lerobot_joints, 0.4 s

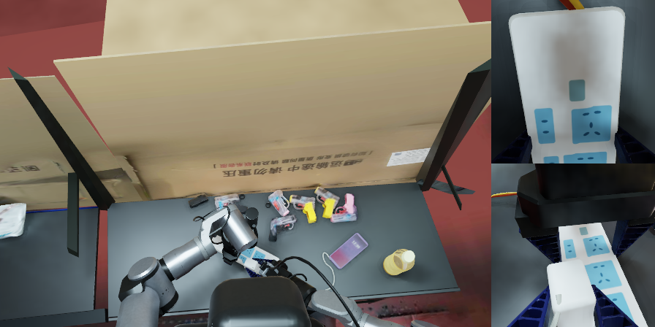R joints -7 -50 60 -114 39 15 -24, 280 -29 61, 59 69 -42, 76 -65 0, 35. L joints -54 15 -53 -76 43 90 -28, 342 12 17, 3 5 -100, 84 -54 0, 68. Camera 55 -11 1365, 41 -2 -91, -6 -100 -1
{"right_j1.pos": -7.0, "right_j2.pos": -50.1, "right_j3.pos": 59.9, "right_j4.pos": -114.3, "right_j5.pos": 39.4, "right_j6.pos": 14.8, "right_j7.pos": -24.0, "right_grip.pos": 34, "left_j1.pos": -53.8, "left_j2.pos": 14.8, "left_j3.pos": -53.0, "left_j4.pos": -75.8, "left_j5.pos": 42.5, "left_j6.pos": 90.5, "left_j7.pos": -28.3, "left_grip.pos": 66}

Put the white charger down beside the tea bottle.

{"right_j1.pos": -6.4, "right_j2.pos": -49.8, "right_j3.pos": 59.5, "right_j4.pos": -114.4, "right_j5.pos": 40.2, "right_j6.pos": 14.8, "right_j7.pos": -24.1, "right_grip.pos": 0, "left_j1.pos": -53.8, "left_j2.pos": 14.7, "left_j3.pos": -53.1, "left_j4.pos": -75.8, "left_j5.pos": 42.5, "left_j6.pos": 90.5, "left_j7.pos": -28.3, "left_grip.pos": 26}
